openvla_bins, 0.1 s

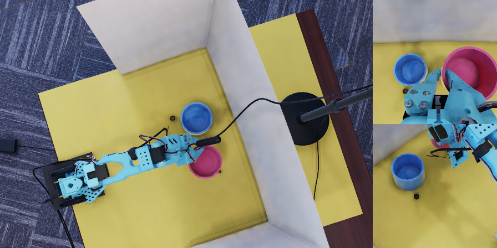R 28 41 1350, 57 -12 81, 31 95 -8, 5. Camera 1494, 0 -7 -100

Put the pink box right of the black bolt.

135 139 128 128 128 139 0
